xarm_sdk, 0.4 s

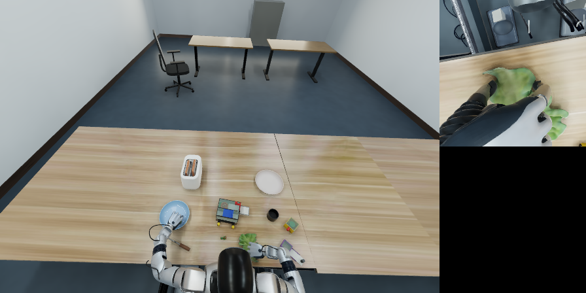R 149 -152 12, -1 -2 -100, 14 99 -2, 49, tips 11 67 137, 11 132 135, -5 80 89, -20 82 88, -33 86 82. L 306 317 28, 24 11 -97, 88 -45 17, 32, tips -5 77 133, -6 123 132, 7 81 87, 20 83 85, 34 87 79. Camera -50 65 1147, 68 1 -74, 6 -100 3
right.set_servo_cartesian([149.2, -151.9, 12.3, -179.0, -0.3, 171.7])
right.set_gripper_position(454)
right.move_thumb(10.7, 67.3, 136.9)
right.move_index(11.1, 132.1, 135.2)
right.move_middle(-5.3, 79.5, 89.2)
right.move_ring(-19.7, 81.9, 87.7)
right.move_little(-33.4, 85.6, 81.9)
left.set_servo_cartesian([305.9, 317.3, 28.5, 170.1, -11.6, 65.1])
left.set_gripper_position(290)
left.move_thumb(-4.7, 76.9, 132.6)
left.move_index(-6.4, 123.0, 132.3)
left.move_middle(6.8, 81.0, 87.0)
left.move_ring(20.2, 82.7, 84.8)
left.move_little(34.1, 87.2, 78.7)

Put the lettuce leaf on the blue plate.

right.set_servo_cartesian([149.3, -153.1, 12.1, -178.9, -0.3, 171.7])
right.set_gripper_position(533)
right.move_thumb(11.2, 66.0, 137.1)
right.move_index(12.0, 134.9, 134.8)
left.set_servo_cartesian([306.0, 317.2, 28.6, 170.1, -11.6, 65.1])
left.set_gripper_position(134)
left.move_thumb(-4.8, 76.8, 132.6)
left.move_index(-6.5, 123.3, 132.3)
